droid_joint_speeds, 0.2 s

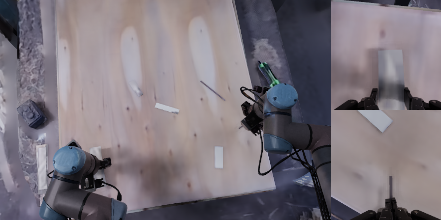R joints 75 -75 101 -116 -90 45, 578 -343 144, 1 0 -100, 86 51 0, 4. L joints 66 -88 115 -116 -90 -29, 478 265 143, -1 1 -100, -9 100 1, 46. Camera 392 17 1141, 26 -4 -96, -14 -99 0

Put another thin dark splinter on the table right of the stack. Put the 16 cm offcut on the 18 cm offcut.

[0.00, 0.00, 0.00, 0.00, 0.00, 0.00, 0.96, -0.01, 0.00, 0.01, 0.00, 0.00, -0.01, 0.48]
